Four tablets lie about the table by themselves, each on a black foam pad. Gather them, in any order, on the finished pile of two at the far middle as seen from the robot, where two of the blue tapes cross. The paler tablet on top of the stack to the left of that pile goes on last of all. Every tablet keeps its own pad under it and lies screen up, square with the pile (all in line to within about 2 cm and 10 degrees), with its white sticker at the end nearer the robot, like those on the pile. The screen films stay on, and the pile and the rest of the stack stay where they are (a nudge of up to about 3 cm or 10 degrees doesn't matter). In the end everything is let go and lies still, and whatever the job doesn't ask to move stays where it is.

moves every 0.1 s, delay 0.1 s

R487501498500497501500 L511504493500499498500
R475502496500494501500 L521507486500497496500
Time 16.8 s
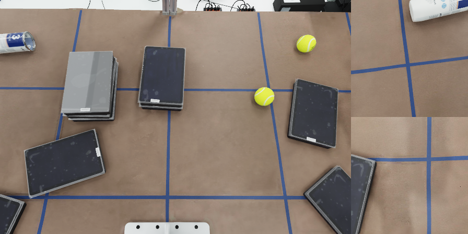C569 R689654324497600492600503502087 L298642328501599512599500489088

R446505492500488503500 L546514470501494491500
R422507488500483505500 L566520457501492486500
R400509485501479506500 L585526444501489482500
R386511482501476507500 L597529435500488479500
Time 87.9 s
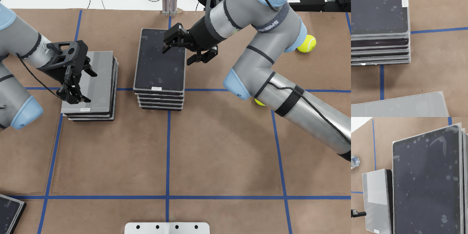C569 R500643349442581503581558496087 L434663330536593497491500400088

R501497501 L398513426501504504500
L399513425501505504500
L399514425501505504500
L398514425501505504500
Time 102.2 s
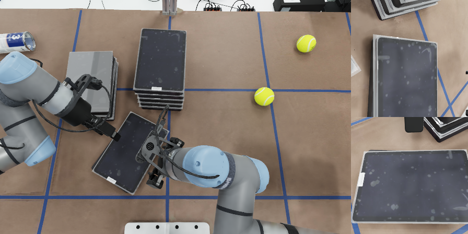C569 R488679279464591520546499589087 L454672296552581473572441463088

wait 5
R500514500 L501508498
R500529500 L501515498
R500545500 L501531498
R500557500 L502544499
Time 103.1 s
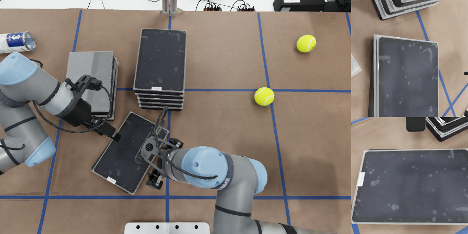C569 R487682279464591519546499589087 L454673295552581473572441462088

R500547500 L502547500
R500534500 L502547500
R500522500 L501537500
R499515499 L501529500
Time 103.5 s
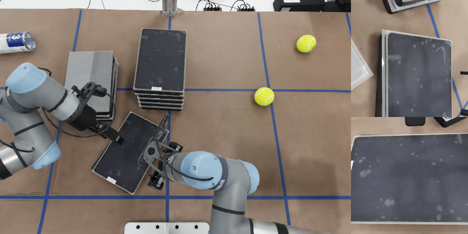C569 R487693279465591519546499589087 L454683295552581473572441462088

R498518500 L502527499
R497524501 L503528498
R496521501 L505523497
R497517501 L507517496
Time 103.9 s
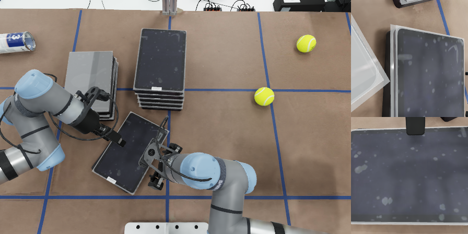C569 R487697279465591519546499589087 L455690295552581473572441462088

R495510502 L508510496
R494506502 L509506496
R492502503 L510502495
R490500504 L511500494
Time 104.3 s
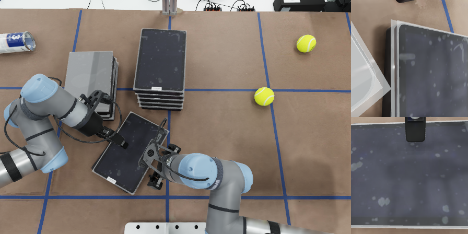C569 R486700279465591519546499589087 L456693294552581473572441462088

R491498504 L511499494
R492497505 L511498494
R494496504 L509497495
R495496504 L507498496
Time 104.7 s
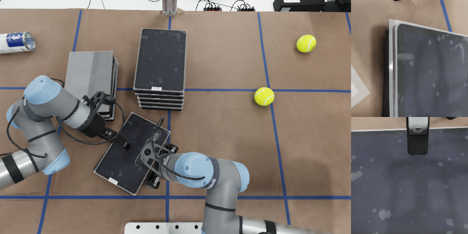C569 R484700280465591519546499589088 L458693294552581474572442463088

R495494504 L507496496
R495493504 L507494496
R495488504 L507489496
R494483503 L506484497
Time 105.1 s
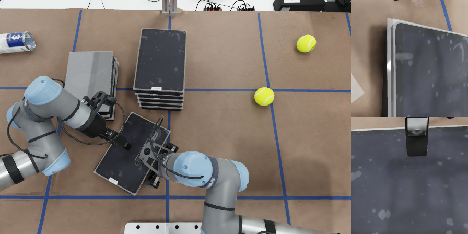C569 R484700280466592519546499589088 L458693293552582474573442463088

R494475502 L505478498
R493469501 L505472498
R493467500 L505469500
R494467500 L505469500
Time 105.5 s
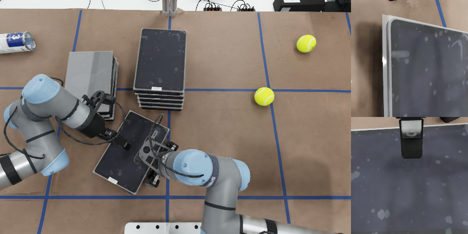C569 R484697281466592519547499588088 L458690293551582473573442463088

R494474500 L506475500
R494481500 L506482500
R494487500 L506488500
R494491500 L505491500
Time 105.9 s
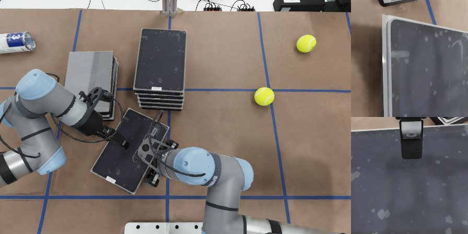C569 R484691281466592519547499588088 L458685293551582473573442463088

R494492500 L505493500
R494493500 L505493500
R494493500 L505494500
R494493500 L505494500
R494494500 L505494500
R494494500 L505495500
R494494500 L505495500
R494494500 L505495500
R494494500 L505495500
R494494500 L505495500
R494494500 L505495500
R494485500 L505486500
R494476500 L505477500
R495459500 L505460500
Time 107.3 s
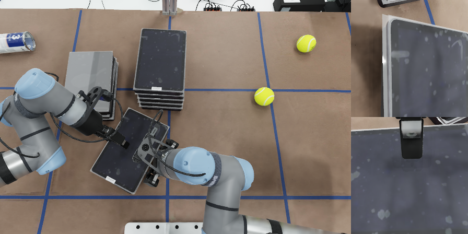C569 R484690281466592519547499588088 L458683293551582473573442463088

R495445500 L505446499
R496434499 L505435499
R496428499 L505428499
R496425499 L504424499
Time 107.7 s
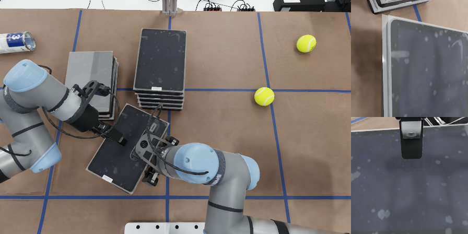C569 R484680281466592519547499589088 L458673292551581473573442463088

R496422500 L504423499
R496421500 L503422500
R496420501 L503421500
R504438524500496502500 L511440521500497499500
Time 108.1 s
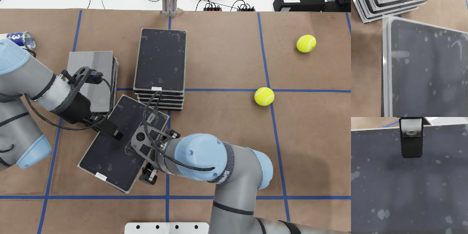C569 R485663281466592519547499588088 L459656292552581473573442463088

R512456547500492502500 L518458542500494499500
R518475563500490502500 L523477556500491499500
R521488571500489502500 L525490563500490499500
R521494572500488502500 L526495564500490499500
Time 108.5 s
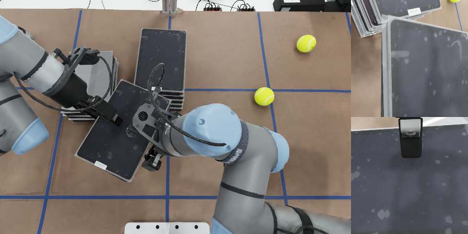C569 R488652290465592517543499590088 L461645300553581475574442467088

R520496572500488502500 L526497564500490499500
R520496571501488502500 L525496563500490499500
R520495570501488502500 L525496562501490499500
R519494570501489502500 L525495562501490499500
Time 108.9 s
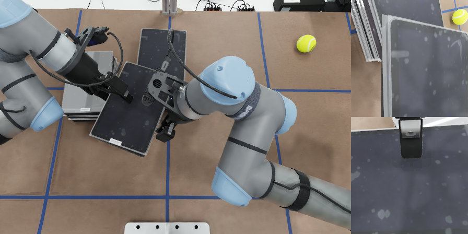C569 R494652307463592514534500594088 L467645315555581480577442474088

R519494570501489502500 L525495562501490499500
R518494570500489501500 L525495562501490499500
R518494570500488501500 L525495562500490499500
R518494570500488501500 L526495562500490499500
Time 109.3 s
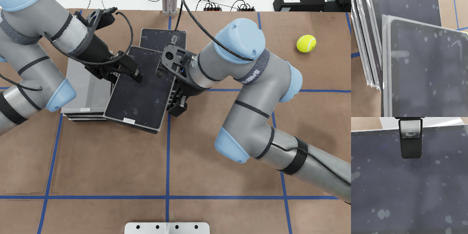C569 R500652324462592511526500596088 L472645330556581485579442480088

R518494569501488502500 L526495562500490499500
R518494569501488502500 L526495562501490499500
R517494569501488502500 L526495562501490499500
R515495564501489502500 L525495558501491499500
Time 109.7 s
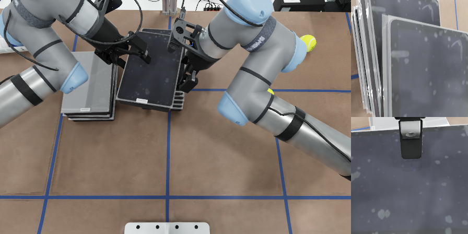C569 R505652341461592507518500598088 L477645344557581490580442488088

R513496559500490501500 L523496554501491499500
R508504545500492501500 L519503542501493499500
R503512532500493501500 L515511531501495500500
R498519517500496501500 L510518518
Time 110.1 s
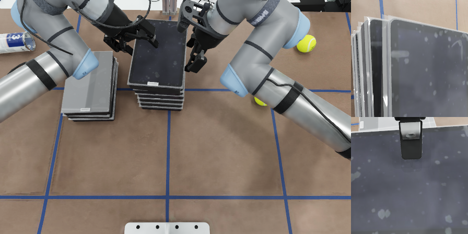C569 R510653356461592504511500599088 L481646357558581494581442494088

R495523506501497501500 L507522508
R493519500 L506518502
R493513497 L505513499
R493507497 L505507499
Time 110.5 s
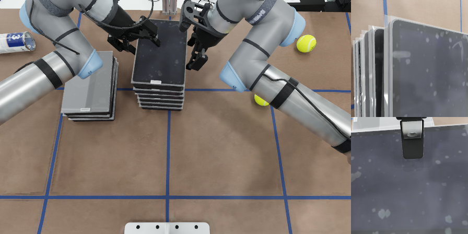C569 R511658359461592504509500600088 L482651360558582496582442495088

R493502496 L506502498
R493500496 L506500498
R494499496 L506498499
R494499496 L506498499
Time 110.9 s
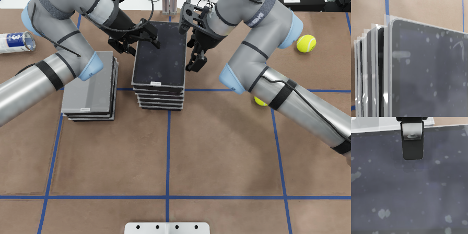C569 R510659359461592504509499600088 L482653360557582496582442495088

R494499496 L506497499
R494499496 L506497499
R494499496 L506497499
R494499496 L506497499
R494499496 L506497499
R494499496 L506497499
R496501497 L504498499
R498503497 L502500500
R502504497 L498501500
R506504497 L494502501
R509504497 L491501501
R512503497 L488501502
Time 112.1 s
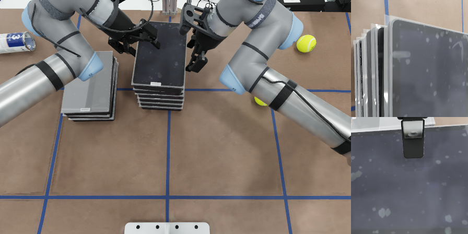C569 R511660359460592504508499600088 L482653360558581496581442495088

R510489498 L488489502
R508474499 L490475503
R492452499505495500500 L469465498508511501500
R475435498510490500500 L448460492516521502500
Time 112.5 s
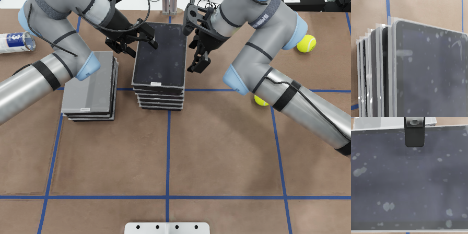C569 R513658358460591504507499600087 L480651360558581496581442494088

R441435496522479500500 L421483487525534504500
R410438495532470499500 L401507483531543505500
R391448493541461496500 L388523480534549506500
R380458491547456494500 L381531479536553507500
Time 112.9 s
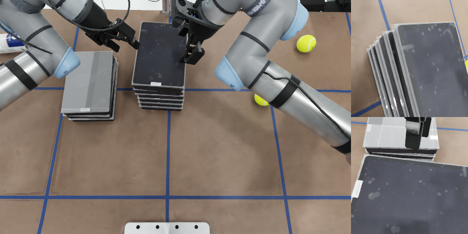C569 R501644358459590511493484599087 L464647357555584497578448465088

R385474491551454489500 L377532478536555508500
R392489491552453486500 L376531478536556508500
R396497491553454482500 L377530479534556509500
R398500492553456478500 L379529480532556509500
